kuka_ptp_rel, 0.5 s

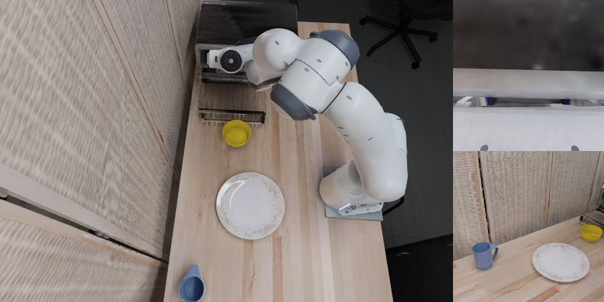R joints -8 41 -44 -114 -57 173 -29, 442 -520 140, 2 -70 -72, -100 -3 0, 78. Camera 408 351 1084, 3 -42 -91, -100 -6 0

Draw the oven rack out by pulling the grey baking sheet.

PTP_REL {A1 0.04, A2 -0.18, A3 0.01, A4 -0.09, A5 -0.18, A6 -0.08, A7 0.12}
GRIP(78.9)
